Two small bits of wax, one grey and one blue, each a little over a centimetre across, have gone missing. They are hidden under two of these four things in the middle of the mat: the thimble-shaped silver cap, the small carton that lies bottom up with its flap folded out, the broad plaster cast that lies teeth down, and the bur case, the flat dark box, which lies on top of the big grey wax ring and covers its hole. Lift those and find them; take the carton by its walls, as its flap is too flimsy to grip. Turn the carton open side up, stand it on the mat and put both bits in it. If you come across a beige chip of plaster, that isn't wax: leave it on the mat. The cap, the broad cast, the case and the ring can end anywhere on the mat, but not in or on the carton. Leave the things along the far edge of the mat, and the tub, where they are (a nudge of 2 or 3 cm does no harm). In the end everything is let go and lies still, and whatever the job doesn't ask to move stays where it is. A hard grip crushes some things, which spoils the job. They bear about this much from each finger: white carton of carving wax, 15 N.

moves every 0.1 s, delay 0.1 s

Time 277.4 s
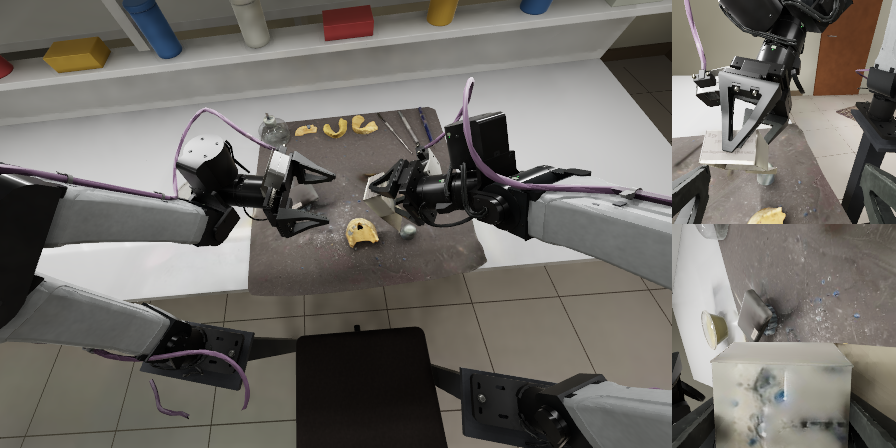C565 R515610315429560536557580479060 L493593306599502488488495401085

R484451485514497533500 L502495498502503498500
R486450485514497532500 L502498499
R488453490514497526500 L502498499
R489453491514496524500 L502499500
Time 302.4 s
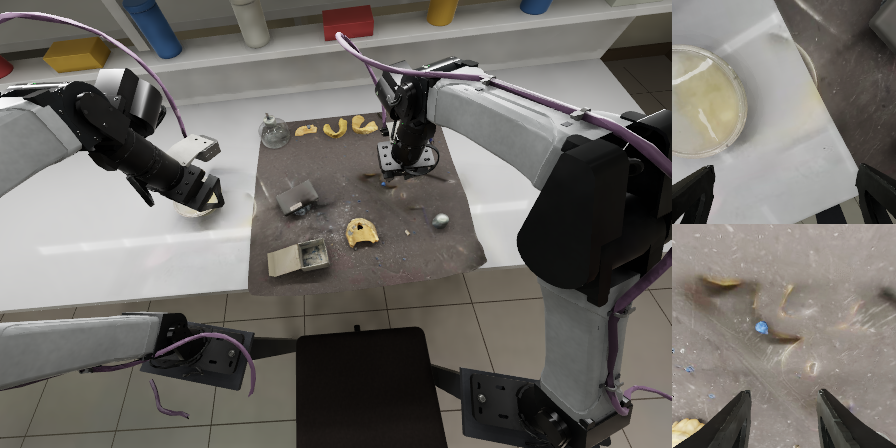C565 R528626337496599511599502512036 L426609317508599515592499460079

R491502510505494498500
R491505511505495499500
R490505513505495499500
R489503514506495500500
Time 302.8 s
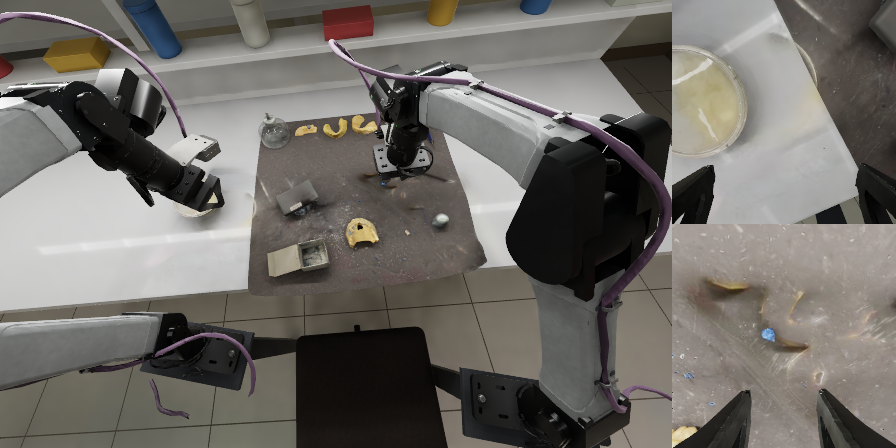C565 R527628337497599510599501515036 L426609317508599515592499460079

R488502514506495500500
R488500515507496500500
R488500515507496501500
R489498514507496501500
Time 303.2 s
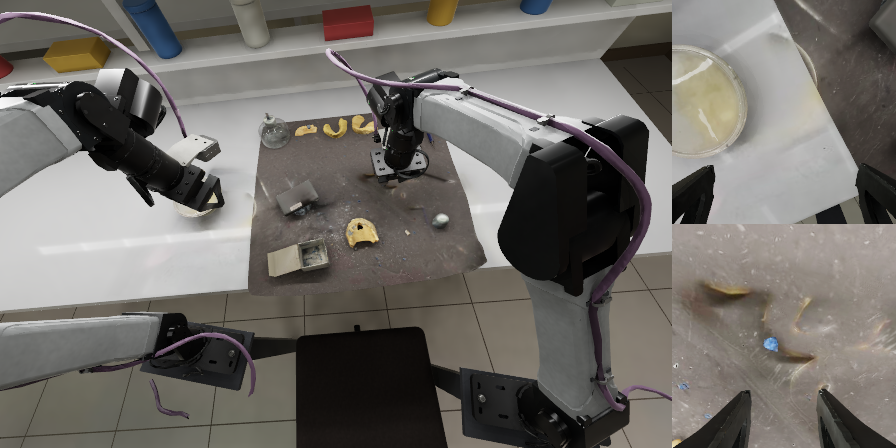C565 R526631338498600509599501516036 L426609317508599515592499460079

R491496513507496501500
R491494512507497500500
R492495511506497500500
R492495510506497500500
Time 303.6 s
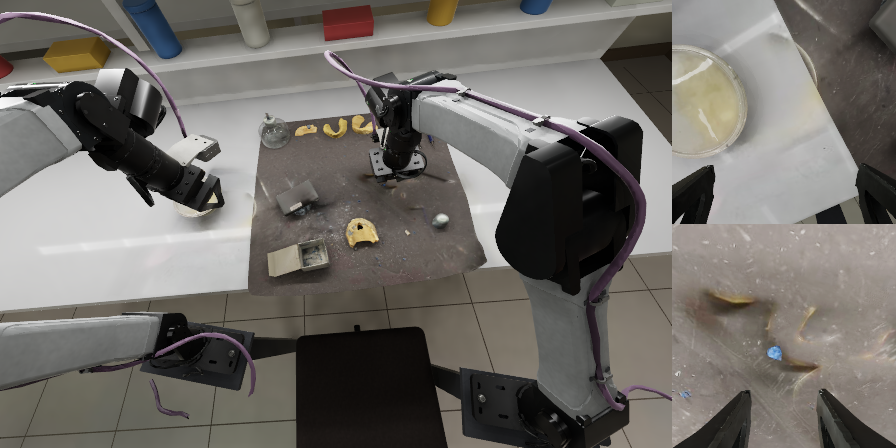C565 R525632339497599511599501517036 L426609317508599515592499460079

R492495510506497500500
R493495510506497500500
R493495509505497500500
R493495509505497500500
R493495509505497500500
R493495509505497500500
R493495509505497500500
R493495509505497500500
R494495508505497500500
